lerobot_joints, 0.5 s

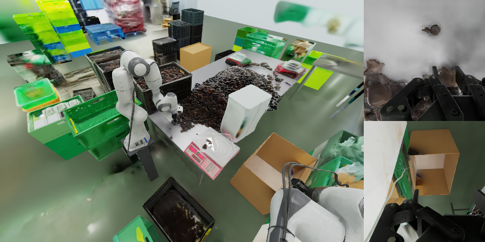R joints 3 -63 9 -160 5 125 7, 345 -440 399, 48 2 -88, 0 100 2, 87. L joints 19 4 -22 -169 9 174 -19, 325 482 15, 1 0 -100, -11 99 0, 32. Camera -131 -254 994, 40 54 -74, 80 -60 0
{"right_j1.pos": 3.4, "right_j2.pos": -63.4, "right_j3.pos": 8.7, "right_j4.pos": -160.0, "right_j5.pos": 4.6, "right_j6.pos": 125.5, "right_j7.pos": 6.8, "right_grip.pos": 99, "left_j1.pos": 19.2, "left_j2.pos": 4.4, "left_j3.pos": -21.7, "left_j4.pos": -168.6, "left_j5.pos": 9.1, "left_j6.pos": 173.8, "left_j7.pos": -19.3, "left_grip.pos": 37}

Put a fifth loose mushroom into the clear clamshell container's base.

{"right_j1.pos": 3.4, "right_j2.pos": -63.4, "right_j3.pos": 8.7, "right_j4.pos": -160.0, "right_j5.pos": 4.6, "right_j6.pos": 125.5, "right_j7.pos": 6.8, "right_grip.pos": 100, "left_j1.pos": 19.7, "left_j2.pos": 3.8, "left_j3.pos": -22.8, "left_j4.pos": -169.0, "left_j5.pos": 7.2, "left_j6.pos": 173.5, "left_j7.pos": -18.0, "left_grip.pos": 37}
